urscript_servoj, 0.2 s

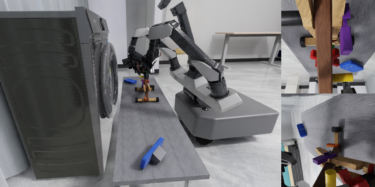R joints 4 118 -67 30 59 -7, 302 -168 462, -19 86 -48, -7 -50 -86, 29. L joints -45 119 -63 -20 -31 -131, 276 -67 485, -7 -84 -54, 100 -9 1, 67. Camera 451 1023 770, -12 -92 -37, -99 13 -1
servoj([0.0724, 2.0620, -1.1779, 0.5278, 1.0359, -0.1230]) # right
rq_move(171) # right
servoj([-0.7776, 2.0822, -1.0961, -0.3570, -0.5324, -2.2842]) # left
rq_move(61) # left

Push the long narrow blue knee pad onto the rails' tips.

servoj([0.0532, 2.0518, -1.1915, 0.5463, 1.0386, -0.1332]) # right
rq_move(167) # right
servoj([-0.6447, 2.0283, -1.0370, -0.2944, -0.5618, -2.0503]) # left
rq_move(52) # left
